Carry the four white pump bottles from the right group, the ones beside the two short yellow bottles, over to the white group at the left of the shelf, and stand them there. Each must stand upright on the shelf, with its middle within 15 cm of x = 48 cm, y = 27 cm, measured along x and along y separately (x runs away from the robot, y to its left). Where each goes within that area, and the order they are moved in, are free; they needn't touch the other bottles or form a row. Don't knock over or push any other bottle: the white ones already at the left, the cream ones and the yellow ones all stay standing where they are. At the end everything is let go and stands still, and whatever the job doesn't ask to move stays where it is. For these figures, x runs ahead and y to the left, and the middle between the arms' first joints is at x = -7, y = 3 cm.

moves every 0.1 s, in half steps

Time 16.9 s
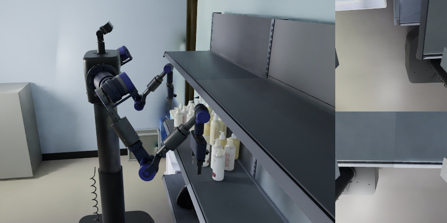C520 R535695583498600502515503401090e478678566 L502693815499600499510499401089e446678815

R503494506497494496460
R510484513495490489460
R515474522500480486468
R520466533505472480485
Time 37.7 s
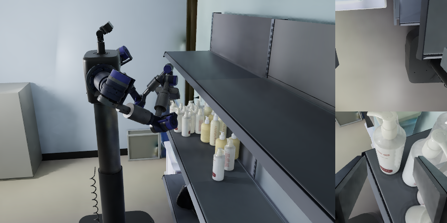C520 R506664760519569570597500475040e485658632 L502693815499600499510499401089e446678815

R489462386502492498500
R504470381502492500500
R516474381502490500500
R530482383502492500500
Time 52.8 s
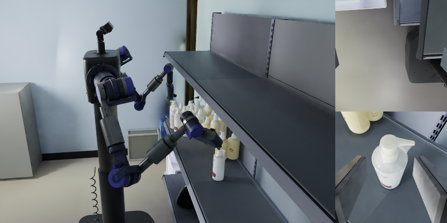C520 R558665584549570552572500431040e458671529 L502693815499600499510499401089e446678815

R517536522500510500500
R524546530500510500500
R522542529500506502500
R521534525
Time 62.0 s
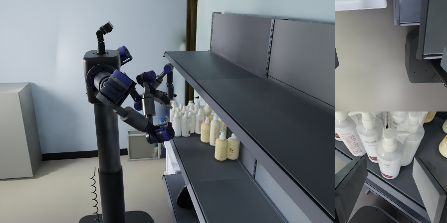C520 R502658714553570548568500426040e480668623 L502693815499600499510499401089e446678815

hold
hold
hold
hold
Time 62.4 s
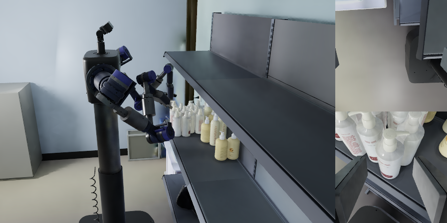C520 R502658714553570548568500426040e480668623 L502693815499600499510499401089e446678815

done
